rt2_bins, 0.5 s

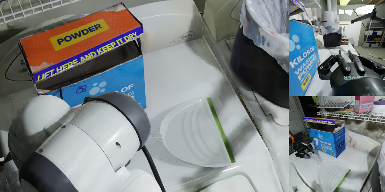R 346 -94 125, 10 -99 -3, -100 -10 -2, 34. Camera -288 93 1234, 55 -18 -81, -33 -94 -1

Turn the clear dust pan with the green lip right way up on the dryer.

0 128 128 128 127 128 128 255
